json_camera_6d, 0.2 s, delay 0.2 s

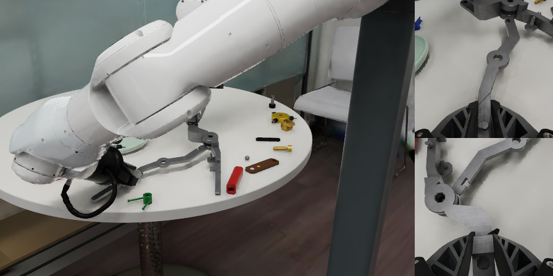R -36 -42 1087, -2 99 14, -99 -4 10, 23. L -157 76 953, 45 22 86, 78 36 -50, 12. Camera 465, 0 -92 -39
{"right": {"position": [-0.036, -0.042, 1.087], "rotation": [-0.104, 0.140, -0.985, -0.994, -0.036, 0.100], "gripper": 0.023}, "left": {"position": [-0.157, 0.076, 0.953], "rotation": [0.425, -0.905, 0.006, 0.783, 0.364, -0.504], "gripper": 0.012}}

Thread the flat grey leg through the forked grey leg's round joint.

{"right": {"position": [-0.038, -0.042, 1.083], "rotation": [-0.098, 0.133, -0.986, -0.995, -0.041, 0.094], "gripper": 0.000}, "left": {"position": [-0.160, 0.078, 0.950], "rotation": [0.424, -0.906, 0.003, 0.783, 0.365, -0.504], "gripper": 0.000}}
